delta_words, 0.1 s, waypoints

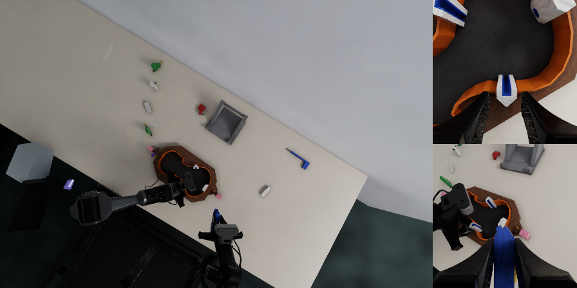R -1 1070 -200, -17 72 67, 95 29 -7, 21. L -170 1257 -90, 13 99 4, 36 -1 -93, 37. Camera 1314, -1 100 8, 100 1 0

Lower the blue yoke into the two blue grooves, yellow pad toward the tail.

R right 0 tipaway 0 close 21 L right 7 up 25 away 3 tipaway 1 tipright 3 open 1
